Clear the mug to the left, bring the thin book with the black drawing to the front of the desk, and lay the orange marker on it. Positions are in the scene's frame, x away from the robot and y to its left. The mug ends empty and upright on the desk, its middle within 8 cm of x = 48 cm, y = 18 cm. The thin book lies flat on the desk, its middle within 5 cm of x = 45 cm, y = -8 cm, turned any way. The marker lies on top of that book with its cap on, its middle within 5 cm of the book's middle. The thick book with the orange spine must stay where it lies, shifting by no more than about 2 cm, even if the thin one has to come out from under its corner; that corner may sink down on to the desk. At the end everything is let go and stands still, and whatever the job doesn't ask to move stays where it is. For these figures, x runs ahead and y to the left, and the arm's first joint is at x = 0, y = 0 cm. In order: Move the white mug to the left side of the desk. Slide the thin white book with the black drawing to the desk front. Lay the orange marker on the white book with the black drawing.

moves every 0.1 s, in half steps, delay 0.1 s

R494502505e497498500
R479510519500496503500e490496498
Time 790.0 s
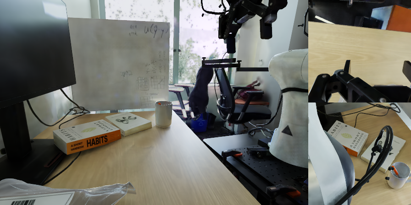C514 R553493338506598479524478405088e664426389

R459520541500492506500e479490495
R432534571503488509500e465484492
R408550604502484511500e451480488
R393564632507482513500e435476486
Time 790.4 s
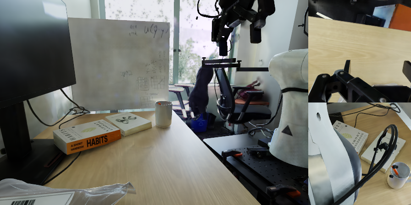C514 R549496343504598479528479406088e662425389

R388578656508478514500e427474486
R393588676512474513500e418474488
R402596692515470513500e414476490
R416600706518468513500e411480492
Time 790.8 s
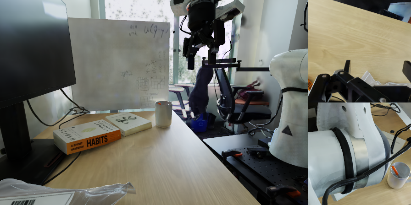C514 R534506365499598482539484409088e653422388

R433602713521466511500e411484495
R452602713524464508500e414488498
R471596707524464505500e416492501
R487588695524466502500e423494503
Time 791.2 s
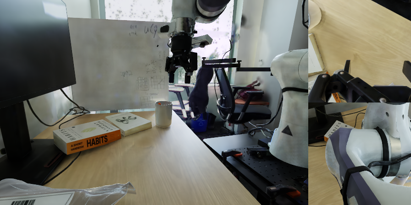C514 R525521396496600491553494416088e642420388

R498576677523468501500e432498506
R506564653520472501500e442500505
R507548622516476499500e453500505
R504530586513482499500e466500504
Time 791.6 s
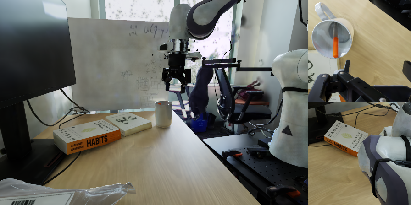C514 R526533421497600500565502424088e633419388

R498514551508488500500e477500502
R492502529507492502500
R491496519504496502500
R491494519
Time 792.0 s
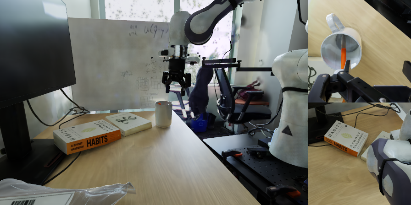C514 R527537427497600502569503427088e630419389

R492494518
R492496518
R492498515
R494500511
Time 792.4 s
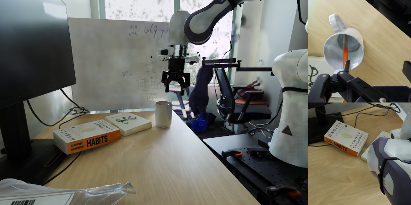C514 R527536429497600503569504428088e630419389

R497500506
hold
hold
hold
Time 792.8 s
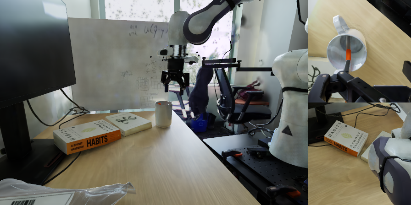C514 R526536430497600504569505428088e629419389

hold
R497506500500500500475
R494512503500500500475
R490532510500500500460
R484548515500500500470
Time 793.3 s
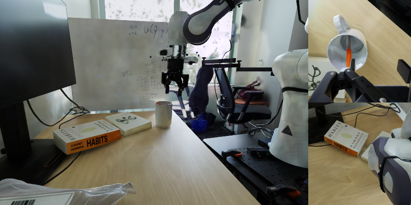C514 R526537430497600504570505428068e628420388

R483566513500500500473
R484578512497502500483
R488576508497502500494
R494570503
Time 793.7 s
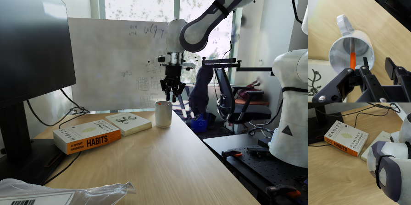C514 R523545432497600506570506429035e621420388

R497550500
R499534496
R502518493494502503464
R500506492494502503464
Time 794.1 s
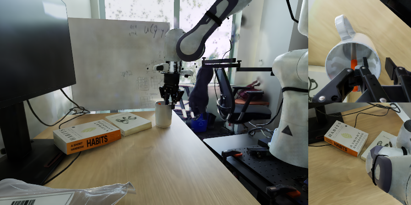C514 R523552433498600507570506429034e613422388

R500502492494502503468
R502500493494504503478
R502500493494504503489
R500498492496504504494
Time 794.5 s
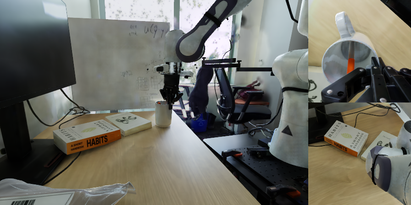C514 R523553433498600506570506429006e613422388

R500498492497502503494
R500498492497500503494
R500498492
R500498492
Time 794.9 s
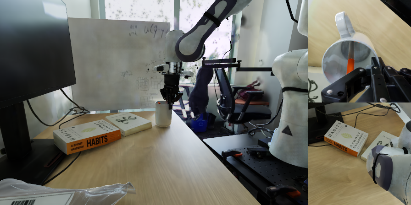C514 R523553434497600505569505428006e613422388

R499500490
R499500490
R500488492
R500478494
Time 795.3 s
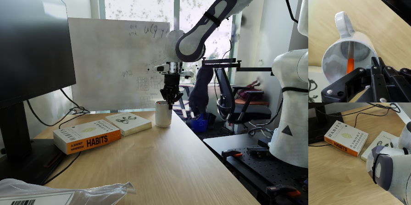C514 R523553433497600504570505428006e613422388

R502460496
R501442501
R503434506
R504432510
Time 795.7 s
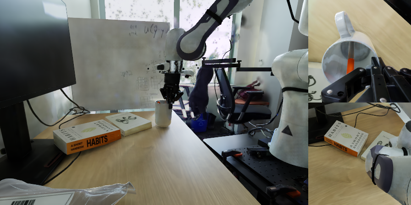C514 R522551431496600503570505429006e615421388

R504446513
R502460517504504496494
R502472520506504495494
R503478521506504495494
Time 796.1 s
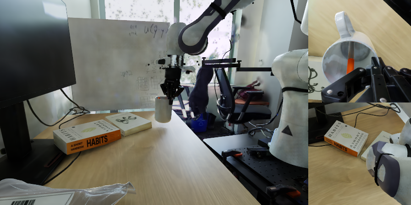C514 R523546430494600501571505429006e620420388

R502478523506504495494
R502478523506504495494
R501480521506504495494
R499484517
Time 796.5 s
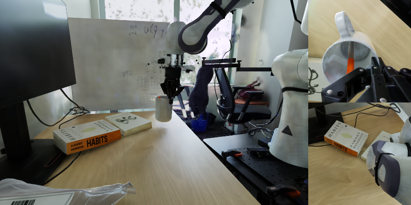C514 R523545431496600503570505429006e620420388

R501490510
R501498504
hold
R502504496
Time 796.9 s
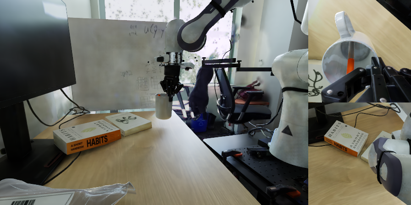C514 R523543433497600504569505428006e620420388

R500504497
R500504497
R501504499
hold
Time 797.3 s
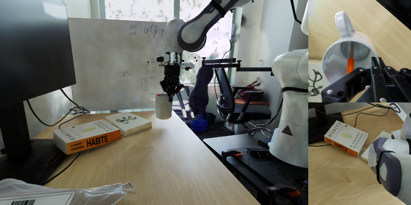C514 R523543433497600504569505428006e620420388

hold
R503504489
R502504479
R503502453
R505500432
R508498411
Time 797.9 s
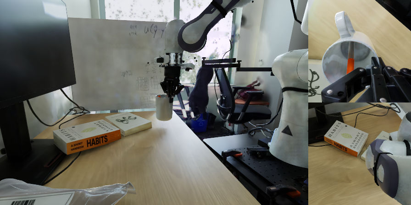C514 R523544430498600504569504428006e621420388

R509496398
R511494394
R513494393
R511494394497502506494
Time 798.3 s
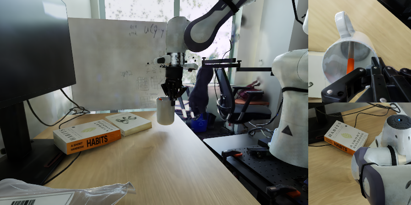C514 R524545416499600505569504428006e624420386

R511494394497502506494
R512496396
R511496397
R510498396
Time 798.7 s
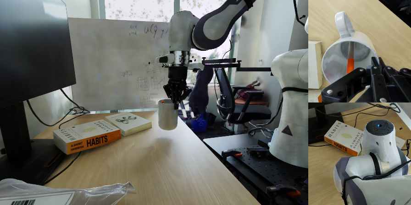C514 R526544401499600504569504427006e628419385

R510498396
R510498396
R510498396
R510498396
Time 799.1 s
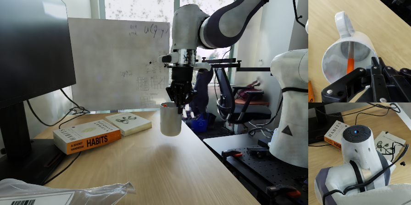C514 R527544387499600505569504428006e631419384

R508498394
R508500394
R508500394497502503494
R508500391496504504494
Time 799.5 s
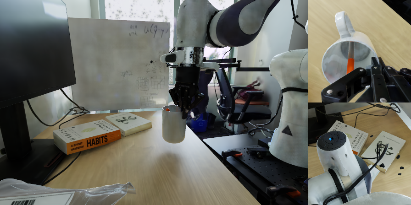C514 R528544373498600506569506428006e632419382

R510500390494504503494
R508502389494502503494
R508504389493502501494
R507504390494502500494
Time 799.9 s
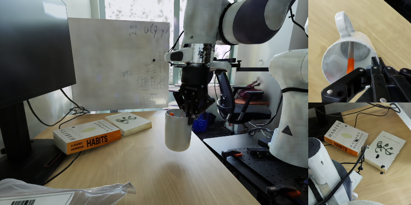C514 R530544358497600507569507428006e631419380

R504506390494502500494
R500506388494502500494
R497506385494504500494
R497508385494504500494
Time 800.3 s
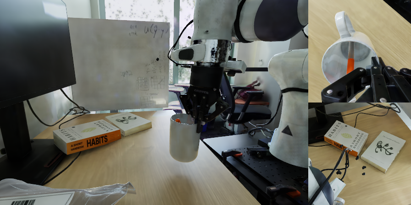C514 R532544344496600507568507427006e630419378

R496508384494504500494
R497508382494502497494
R497508382494502497494
R499508384494502497494
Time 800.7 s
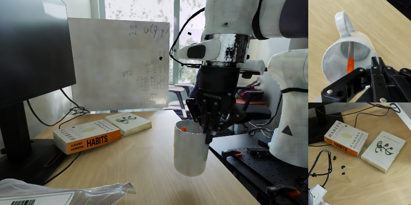C514 R533544330495600507568508427006e627419375

R500508383494502497494
R502508384496502496494
R503508385496504496494
R502508414496504496494
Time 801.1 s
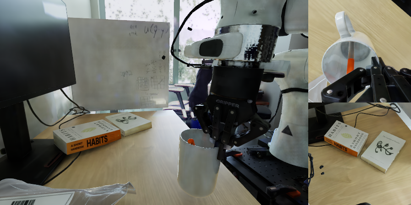C514 R534544315494600506568508427006e622420371

R502512422497502494494
R503512432497502494494
R502512438497502494494
R503520448499502493494
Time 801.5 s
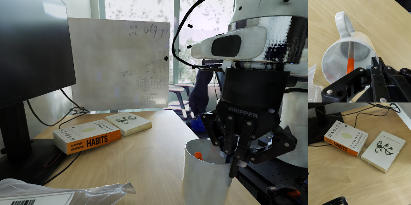C514 R534545305494600505567507426006e618421367

R503526456
R503530468
R501528472
R499526479
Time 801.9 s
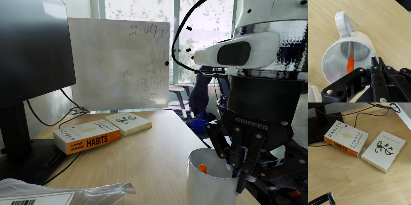C514 R535548300496600505567506426006e615422365

R498524480
R496524481
R496522481
R495520483
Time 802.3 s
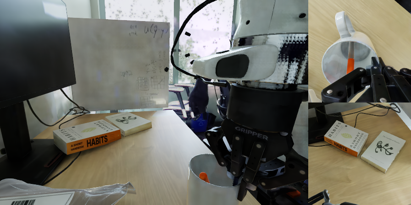C514 R535551300498600505567506426006e613422364

R496518484
R496514484499500501530
R495510486499500501530
R496508487499500501528
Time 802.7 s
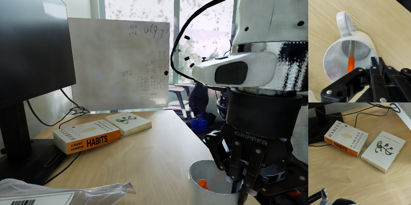C514 R535552299497600505567505426013e612423363

R500512489499500501518
R503516492500500500508
R503516494
R503516497
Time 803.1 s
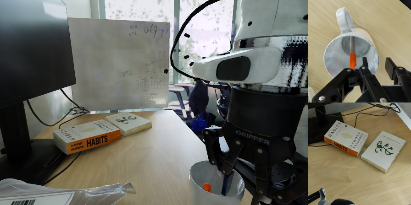C514 R535551298497600504567506426036e612423363

R499512501
R497508503
R497502503
hold
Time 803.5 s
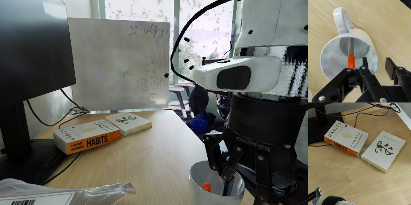C514 R535553298497600505567505426036e611423362

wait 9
R501482501
R503466503
R495436515
R492412529
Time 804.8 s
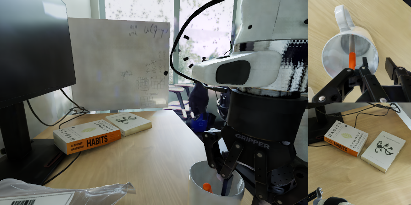C514 R534551297496600504567506426036e612423363

R482418555501506499500
R473436574499512499500
R482466563497510497500
R482492569497514497506
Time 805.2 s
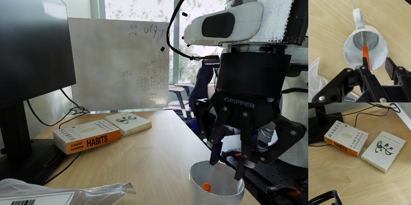C514 R529540303493600505563508423036e617421367

R483510573497516497506
R477516581497522497506
R470516588497524500500
R465516589497526503500
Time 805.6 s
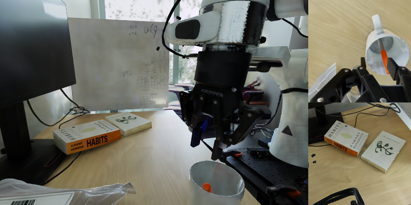C514 R524539314494600506557508418043e618420370

R464514588497528506500
R464514588497528506505
R463514589498528507505
R463514589498528507505
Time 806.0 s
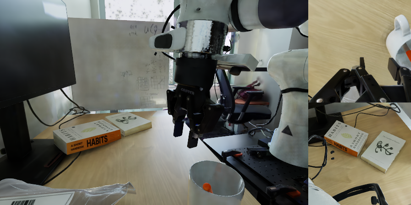C514 R518541327493600505545508411047e617420371

R463514589498528507500
R463516589500528506505
R460516589500528506500
R458518588500528506500
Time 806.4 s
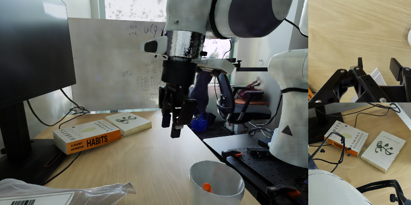C514 R511541340491599506533509406053e616420373

R456522587498528504500
R456524587498528504500
R453526587500530506500
R449524586500530506507
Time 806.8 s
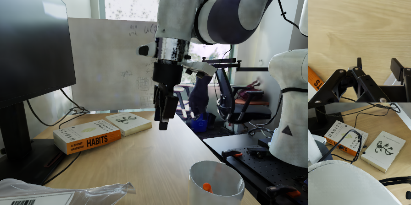C514 R506543353489599507519509402054e614421375

R446522586500528506507
R443522586500528506507
R443522586500528506500
R442522587500528506500
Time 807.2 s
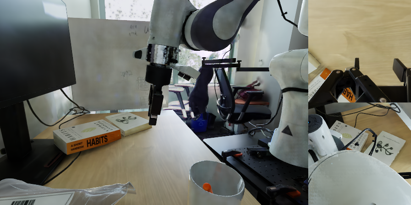C514 R499544366486599508505509401062e611422376

R442524587500528503500
R442524587500530503500
R442524587498530504500
R440524585498530504507
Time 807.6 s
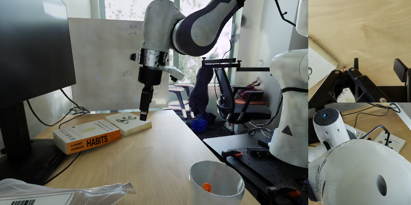C514 R493545379485598510492509401063e606423377

R442526584497530506507
R442526584497530506507
R442526584497530506500
R442526584496530504500
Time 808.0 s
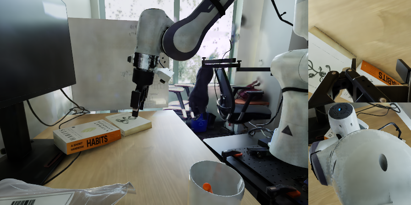C514 R486547393484598513478509403072e600426378

R440526583496530504500
R439526584496530504500
R439528584497530506500
R439528584495530507507
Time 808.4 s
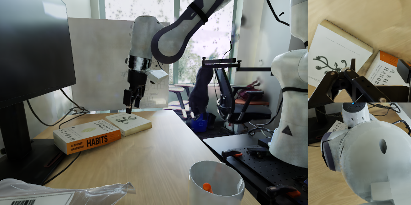C514 R479548405483597515465508407073e593429379

R440530585495530507507
R439530587494530505513
R437530588496530504508
R437530588496530504506
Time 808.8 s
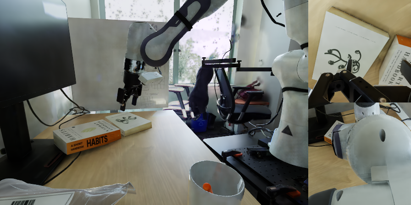C514 R472549418482597516452506412085e586433381

R439530587496530504500
R442530587496530504500
R443530586494530503500
R444532587494530503500
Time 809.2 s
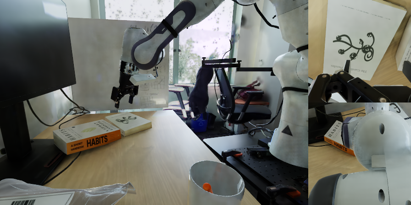C514 R465551431480596519441504420088e579439383

R444532587494530503500
R444536587493526501500
R443542586494522500500
R443548586494514500500
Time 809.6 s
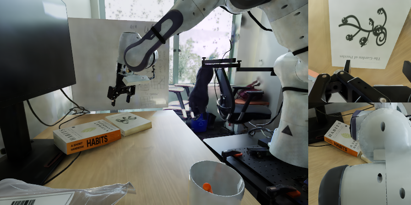C514 R458552444480596521431502428088e573446387

R443554586494510500500
R445558581493506498500
R448556573493502498500
R454550556493500498500
